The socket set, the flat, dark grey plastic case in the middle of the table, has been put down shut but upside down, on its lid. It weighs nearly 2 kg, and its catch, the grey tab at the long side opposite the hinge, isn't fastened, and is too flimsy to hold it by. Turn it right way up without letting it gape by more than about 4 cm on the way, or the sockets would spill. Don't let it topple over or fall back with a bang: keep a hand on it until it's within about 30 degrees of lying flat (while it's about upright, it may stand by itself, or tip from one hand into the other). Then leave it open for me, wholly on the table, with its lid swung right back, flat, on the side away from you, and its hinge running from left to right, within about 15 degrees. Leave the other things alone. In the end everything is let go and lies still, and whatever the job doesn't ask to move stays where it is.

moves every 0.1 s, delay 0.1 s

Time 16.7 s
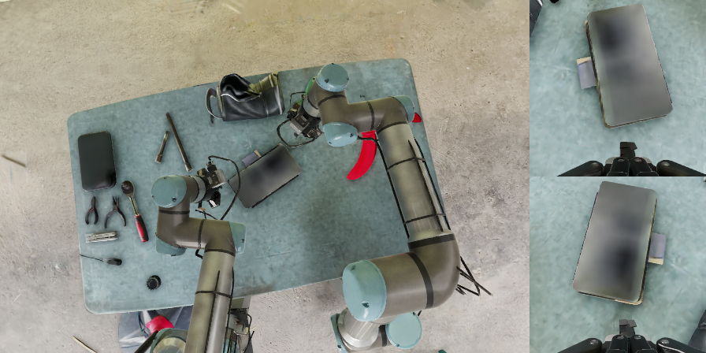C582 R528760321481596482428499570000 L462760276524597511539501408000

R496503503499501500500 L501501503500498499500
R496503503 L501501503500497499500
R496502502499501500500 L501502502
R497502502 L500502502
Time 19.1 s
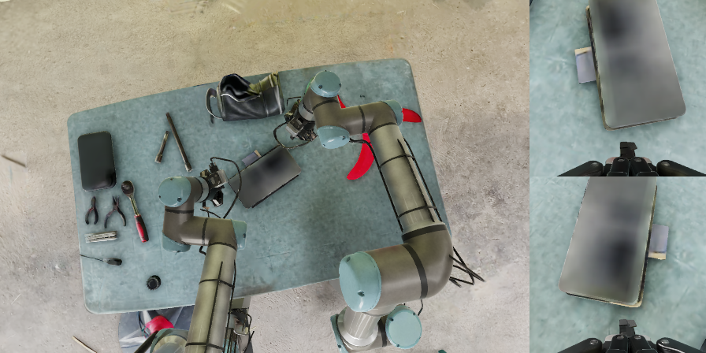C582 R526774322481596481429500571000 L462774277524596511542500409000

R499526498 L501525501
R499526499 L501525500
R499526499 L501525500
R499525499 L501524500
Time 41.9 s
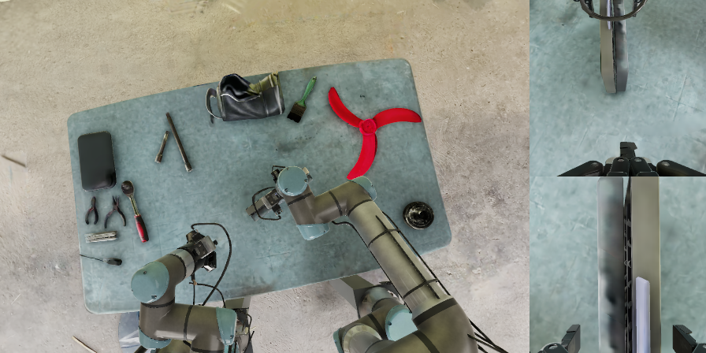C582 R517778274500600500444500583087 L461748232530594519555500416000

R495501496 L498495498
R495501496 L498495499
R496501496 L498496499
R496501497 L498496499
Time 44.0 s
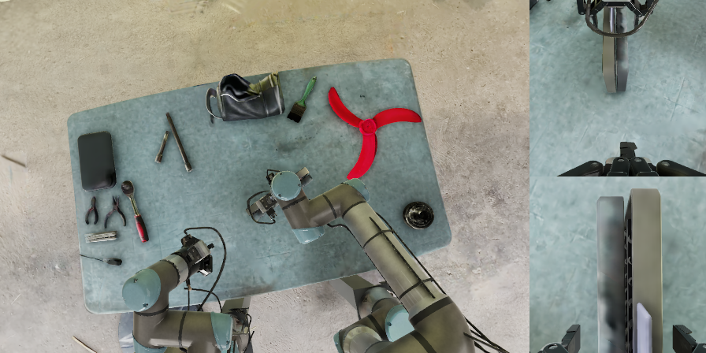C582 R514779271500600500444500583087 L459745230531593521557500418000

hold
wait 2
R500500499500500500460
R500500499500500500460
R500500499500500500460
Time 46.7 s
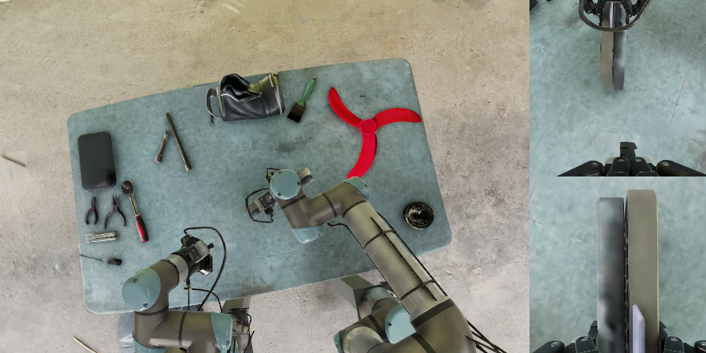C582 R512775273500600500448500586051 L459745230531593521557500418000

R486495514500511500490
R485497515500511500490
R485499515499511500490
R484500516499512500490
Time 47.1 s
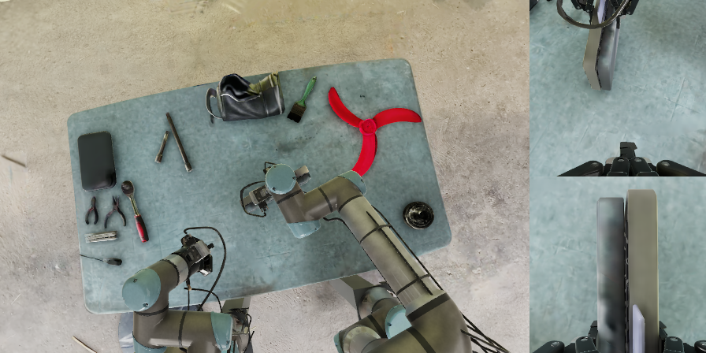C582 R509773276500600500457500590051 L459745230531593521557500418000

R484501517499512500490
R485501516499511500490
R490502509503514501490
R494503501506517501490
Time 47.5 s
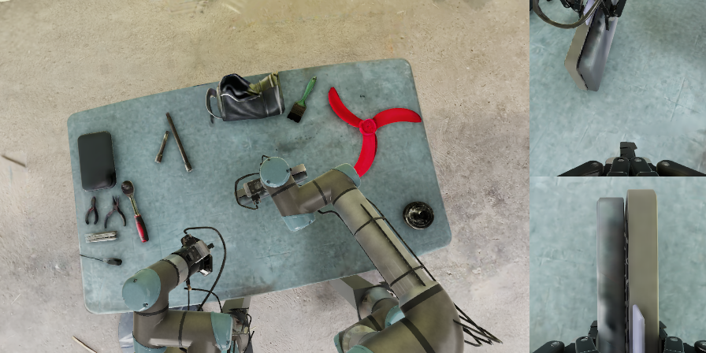C582 R505773280500600500466500594051 L459745230531593521557500418000

R498505493512518503490
R502507486516517504490
R502506485517514504490
R503507482518509504490
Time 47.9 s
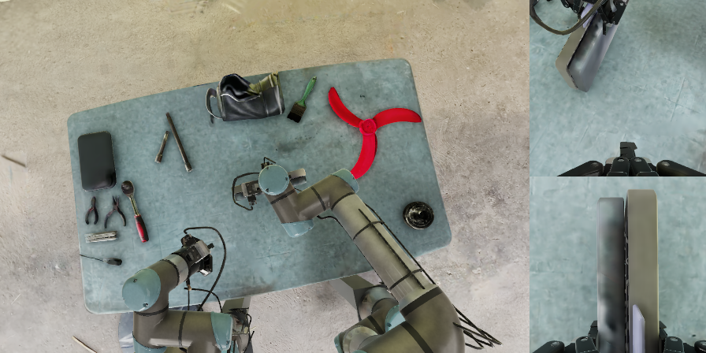C582 R505774279498599510480489597051 L459745230531593521557500418000

R504508481519505504490
R504508481520503504490
R504508480521501504490
R505508480521501504490
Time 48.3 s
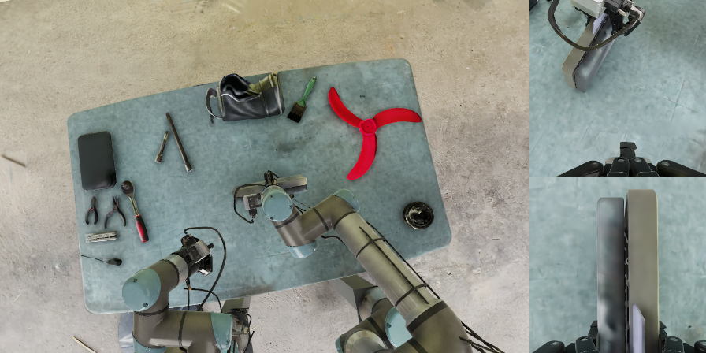C582 R505776274496596526484474595051 L459745230531593521557500418000

R505508480521500504490
R505508480521500504490
R505508480522500504490
R504508481521500504490
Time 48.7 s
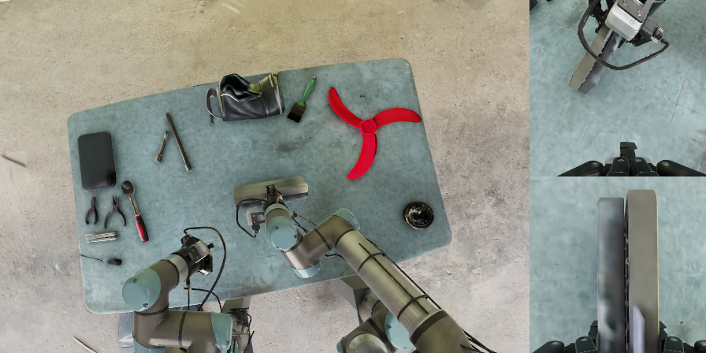C582 R506778270493590543485457589051 L459745230531593521557500418000

R504508480522500504490
R505509480522501504490
R505510481521501503490
R505510482520501503490
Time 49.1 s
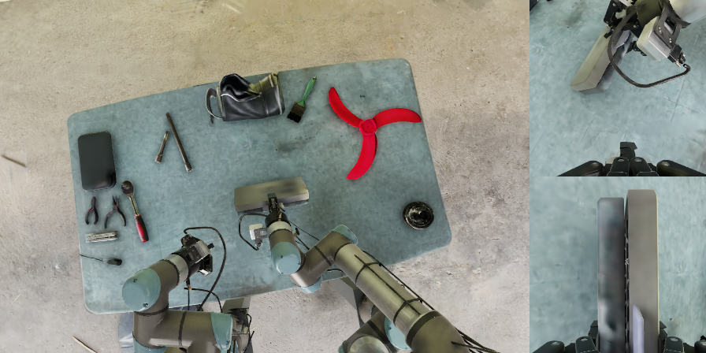C582 R506780265490581558487441580051 L459745230531593521557500418000

R505510483519500503490
R504510485518500503490
R504509486516500503490
R504509488515500503490
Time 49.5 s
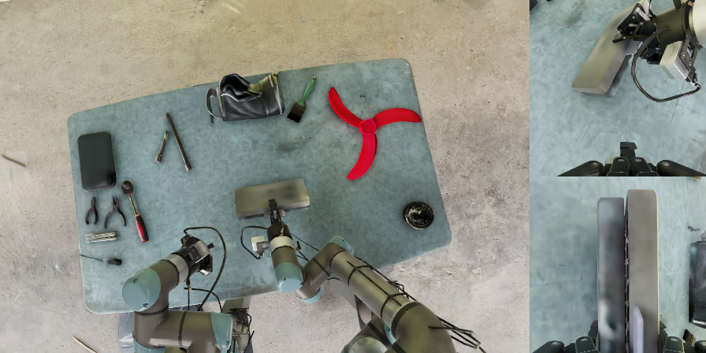C582 R507782262488570570489429569051 L459745230531593521557500418000

R504508489514500502490
R504508490513500502490
R503507491511500502490
R503507492510500501490
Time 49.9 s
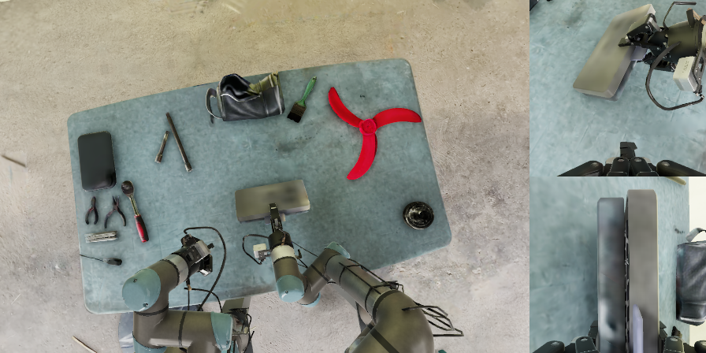C582 R507784259487562578490421561051 L459745230531593521557500418000

R503506492509501501490
R503506494508501501490
R503505494507501501490
R503505495506500501490
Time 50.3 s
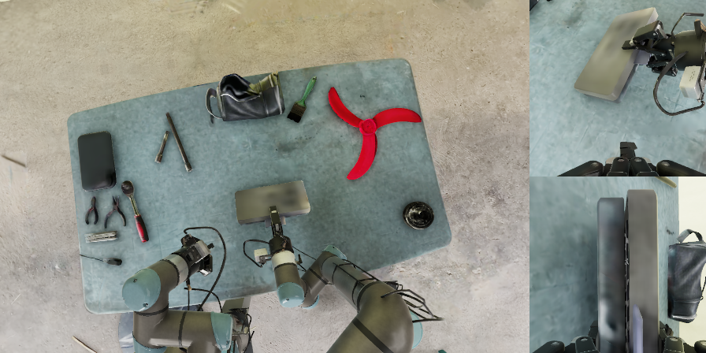C582 R508785258486556582491417556051 L459745230531593521557500418000

R503505495506500501490
R503505496506500501490
R502505496505500500490
R502504497505500500490
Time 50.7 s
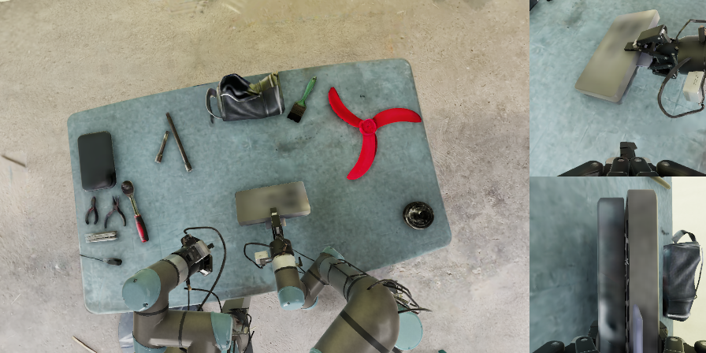C582 R508786257486551585492414551051 L459745230531593521557500418000

R502504497504500500490
R502504497504500500490
R502504497504500500490
R502504497504500500490
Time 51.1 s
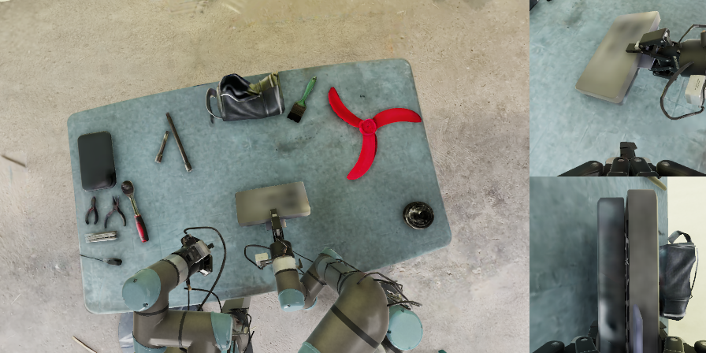C582 R508787256485548586493412548051 L459745230531593521557500418000

R502504497504500500490
R502504497504500501490
R502504497504501501490
R502504497504501501490
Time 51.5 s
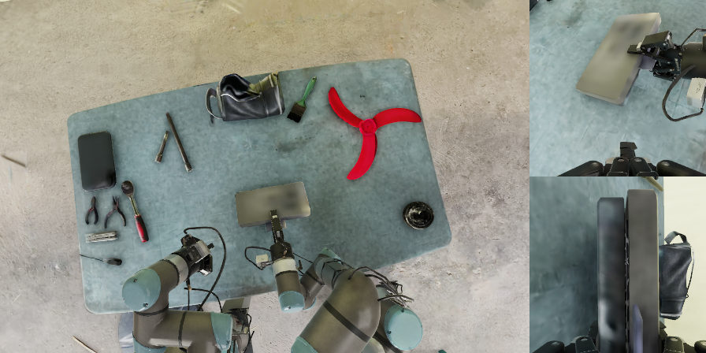C582 R508787255485545588493411545051 L459745230531593521557500418000

R502504497504501500490
R502503498
R502502499
R502502499
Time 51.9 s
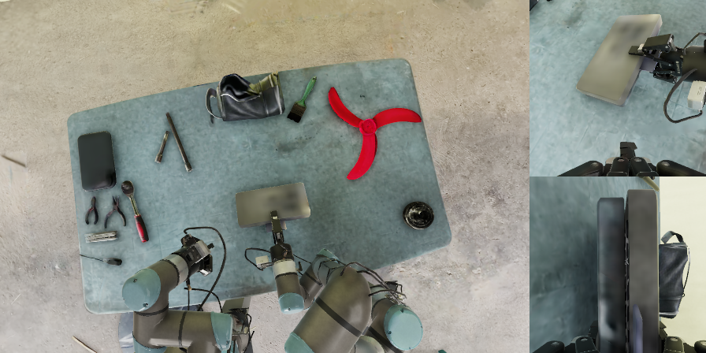C582 R508788255485543589494410542051 L459745230531593521557500418000

R502501499
R502501499
hold
hold
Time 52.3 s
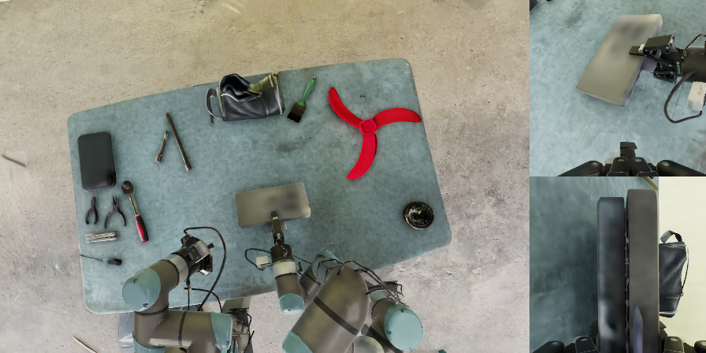C582 R509788255486542590494409541051 L459745230531593521557500418000

hold
hold
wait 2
R499501500496499500521
R499502501493499499521
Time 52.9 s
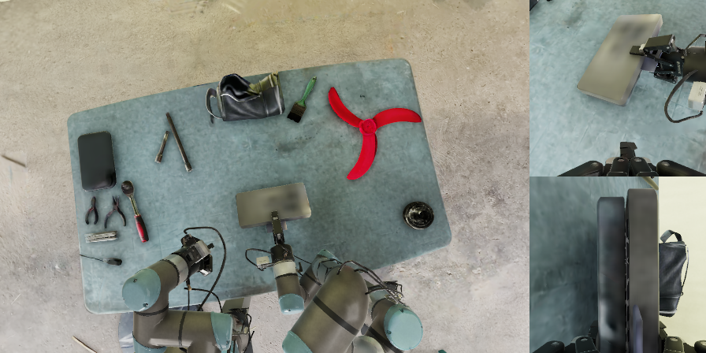C582 R509788254486542590493409541051 L459745230531593521557500418000

R499508499491499499521
R500514497490500498521
R501515497491500499518
R501517496491500499500
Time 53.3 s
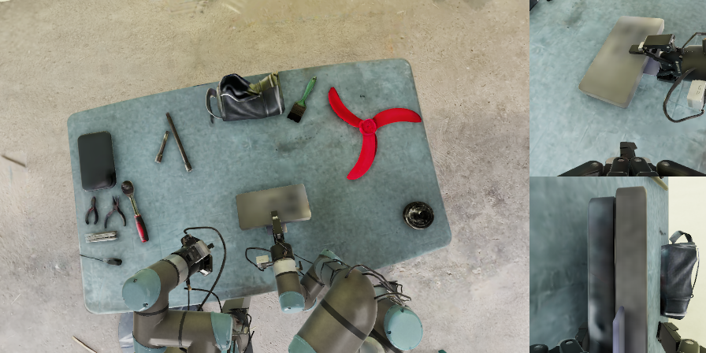C582 R509791254486549586492413548072 L459745230531593521557500418000

R501519496491500499500
R500516497493500499500
R501512492493500499500
R502508487493500499500
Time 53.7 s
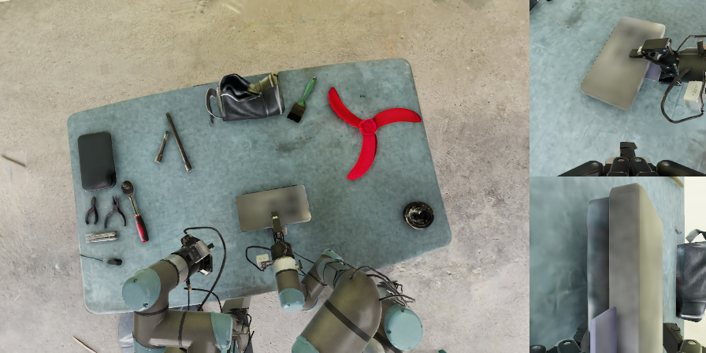C582 R509795253486555582491417554072 L459745230531593521557500418000

R502504487495500499500
R502501484496500500500
R502499482
R503499479
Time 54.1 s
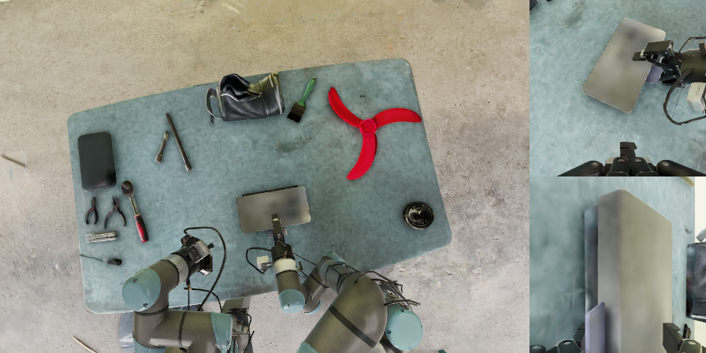C582 R510796249487559580490419558072 L459745230531593521557500418000

R503499483
R504499482
R505498482
R505498480
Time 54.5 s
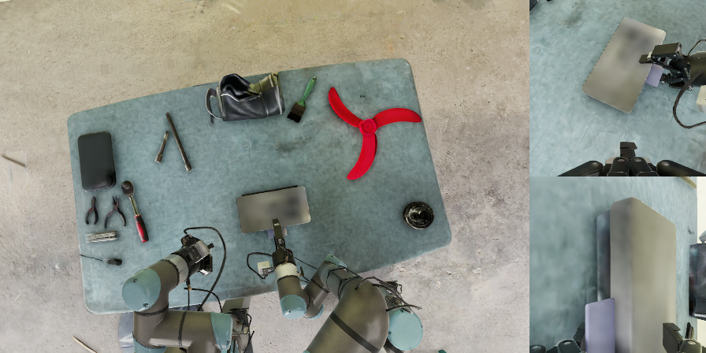C582 R510796245487559579491419558072 L459745230531593521557500418000

R506498478
R505498482
R510498487
R514498492
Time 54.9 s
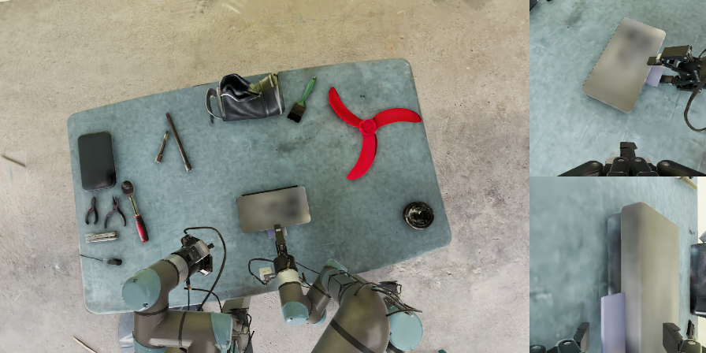C582 R512795240487559579491419558072 L459745230531593521557500418000

R518498495
R520498498
R520498499
R519498500
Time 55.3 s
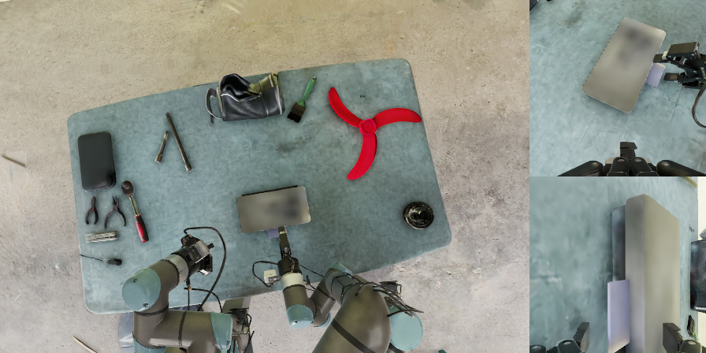C582 R516795239487559579491419558072 L459745230531593521557500418000

R518499500
R516500501
R514500503
R512500504
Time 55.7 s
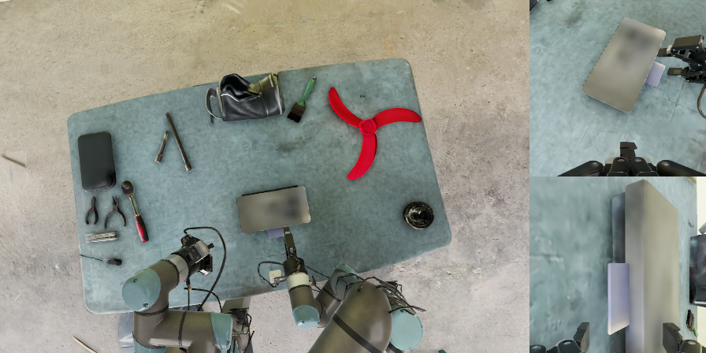C582 R520795239486559580491419558072 L459745230531593521557500418000

R511500505
R509500505
R509500505
R508500505
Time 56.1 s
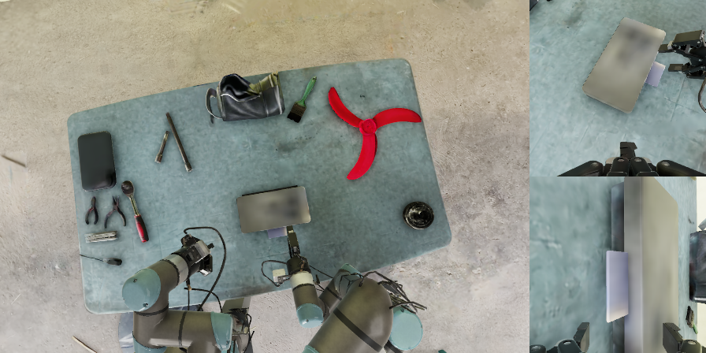C582 R523794240486559580491419558072 L459745230531593521557500418000

R507500505
R506501504
R505501504
R505501504
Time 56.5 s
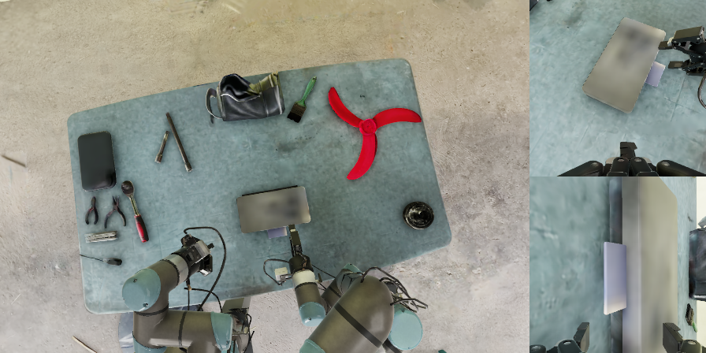C582 R525794241486559580491419558072 L459745230531593521557500418000

R504501503
R504500503
R504500503
R504500503
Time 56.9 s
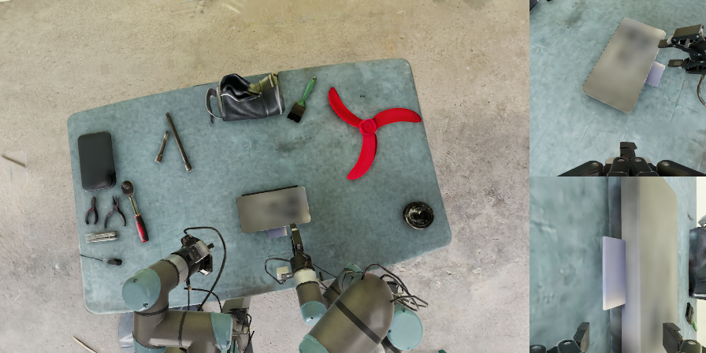C582 R526794242486559580491419558072 L459745230531593521557500418000

R504500503
R503501502
R503501502
R503501502
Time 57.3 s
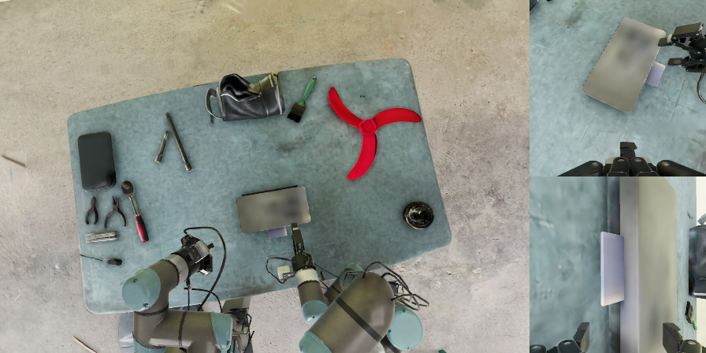C582 R527794242486559580491419558072 L459745230531593521557500418000

R503501502
R504500503
R503500502
R502500502
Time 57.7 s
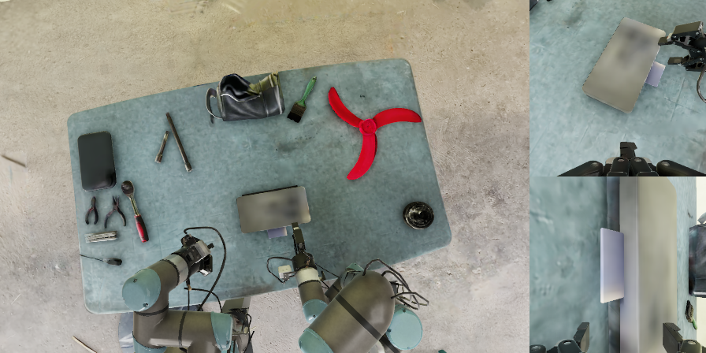C582 R527794243486559580491419558072 L459745230531593521557500418000

hold
hold
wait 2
R499501506501500500490
R499502512503500500490
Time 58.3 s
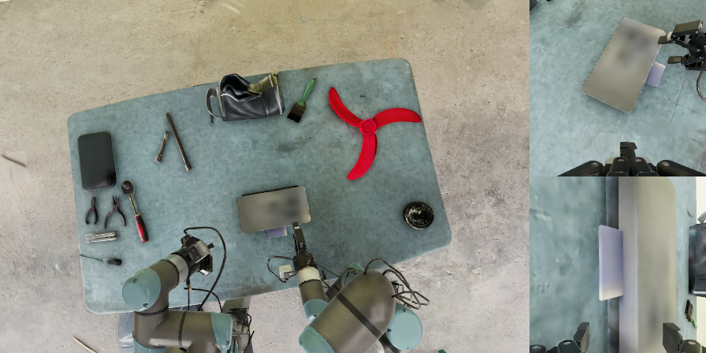C582 R528794243486559580491419558072 L459745230531593521557500418000

R498503518504500500490
R497503519504500500490
R497503520
R497502519
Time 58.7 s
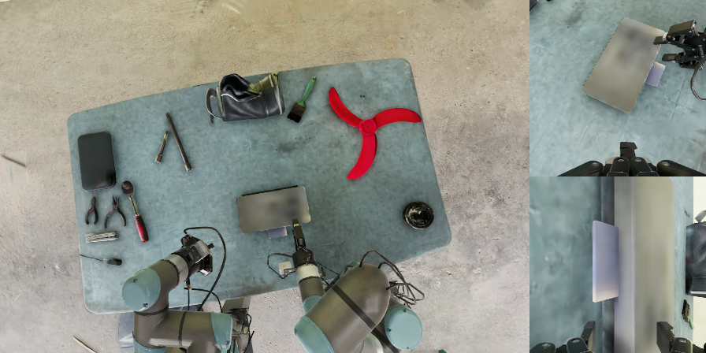C582 R527795247487557581491418556062 L459745230531593521557500418000

R497501516
R498501514
R498498509
R499496506
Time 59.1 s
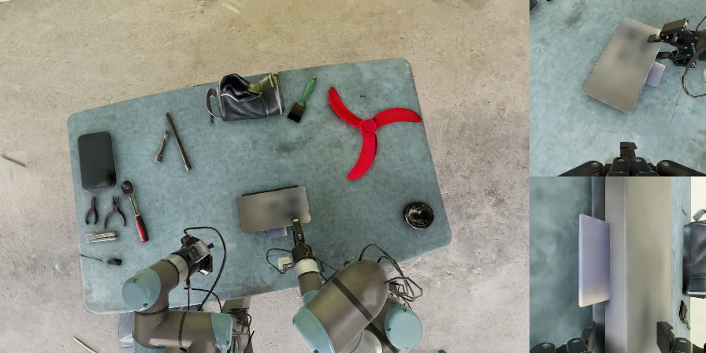C582 R527795251486556582491417555062 L459745230531593521557500418000

R499490504
R499484503
R499483502
R499481503
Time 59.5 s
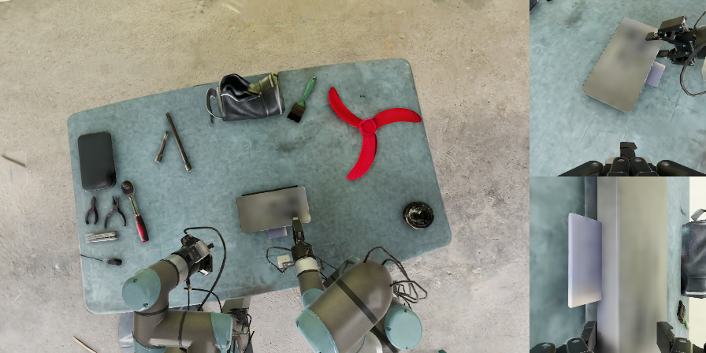C582 R527793252487556582491417555062 L459745230531593521557500418000

R499479503
R499477505
R499476505
R499476506
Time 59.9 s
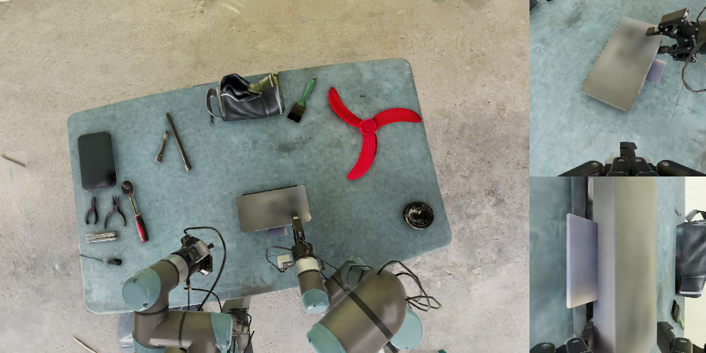C582 R527788253487556582490417555062 L459745230531593521557500418000

R498476508
R498476509499500500500
R498476510
R498475510
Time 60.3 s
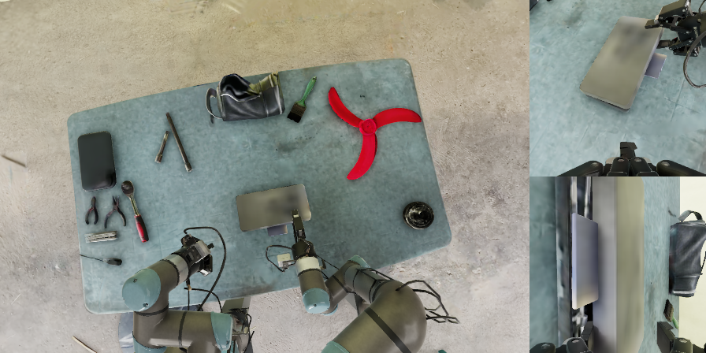C582 R526783254487557581490418556062 L459745230531593521557500418000

R498478509
R498483507
R499488505
R499493503
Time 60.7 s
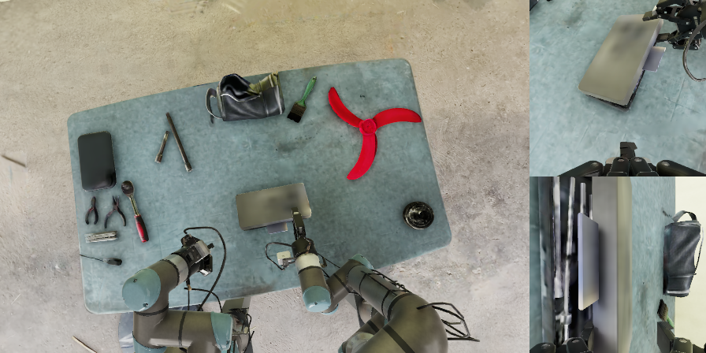C582 R526778256487557581490418556062 L459745230531593521557500418000

R499496502
R499497501
R499498501
hold
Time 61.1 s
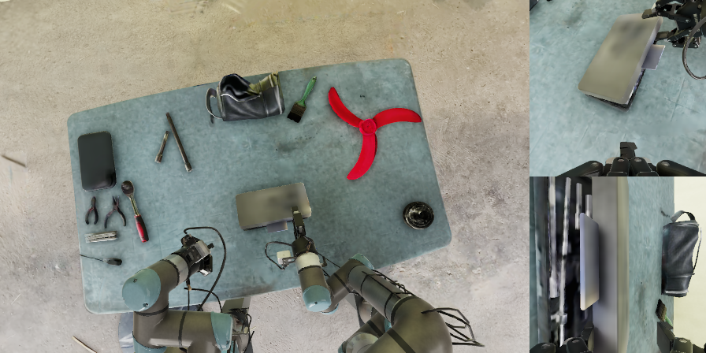C582 R526778257487557581490418556062 L459745230531593521557500418000

hold
hold
hold
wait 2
R500497504494499499472
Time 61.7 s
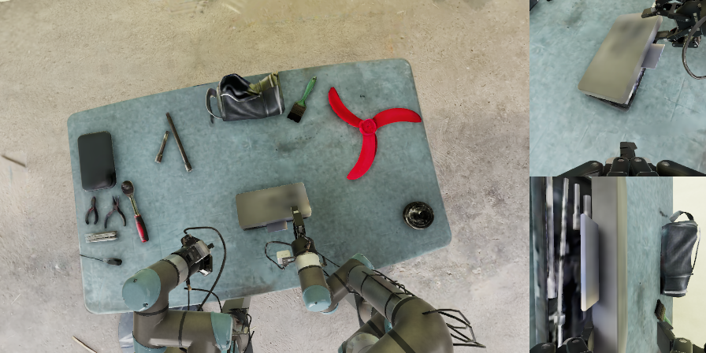C582 R526777257487557581491418556062 L459745230531593521557500418000

R499494508488499498472
R498493510486499498472
R498490513483499497490
R498489515482499497485
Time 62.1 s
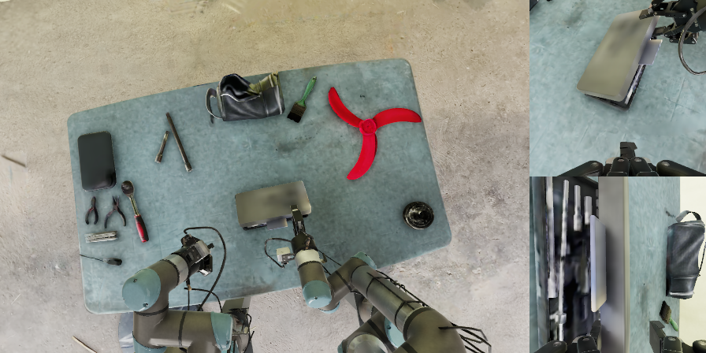C582 R525776258487563577489422562042 L459745230531593521557500418000

R498488516481499497500
R498489514484500497500
R498489514483500497500
R498490515483500497500
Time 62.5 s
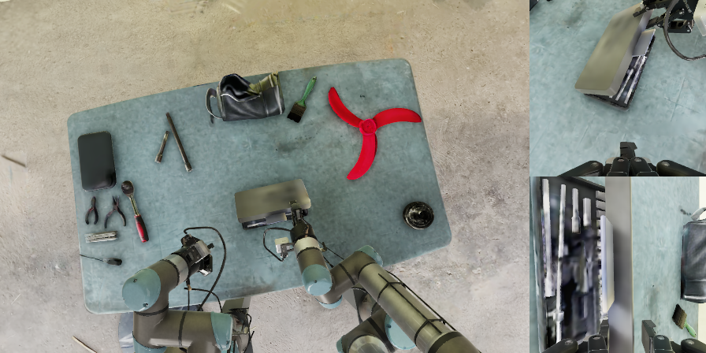C582 R524774262488575565487434574034 L459745230531593521557500418000

R498490517481500496500
R498492515484500497500
R498492516483500497500
R498493517483500497500
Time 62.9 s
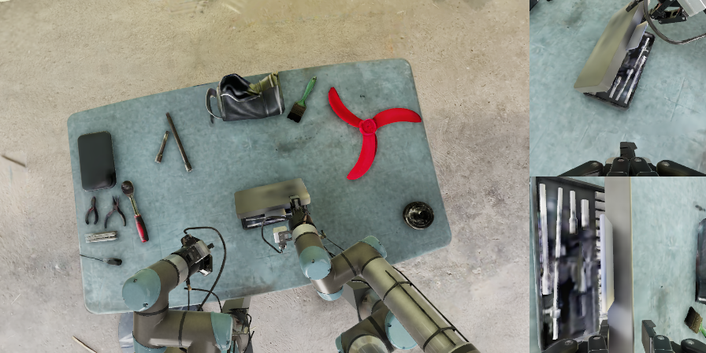C582 R524771266490584554485445582034 L459745230531593521557500418000

R497494519481500497500
R498495516484500497500
R497496517483500497500
R497498518483500497500
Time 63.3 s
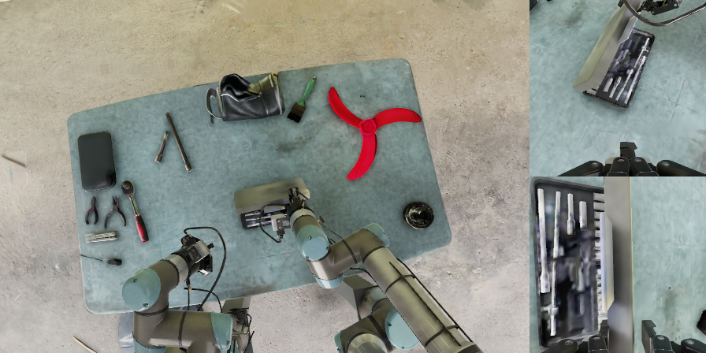C582 R523770270492591542484458589034 L459745230531593521557500418000

R497498519481500496500
R498499516484500497500
R498500517483500497500
R497501518482500497500
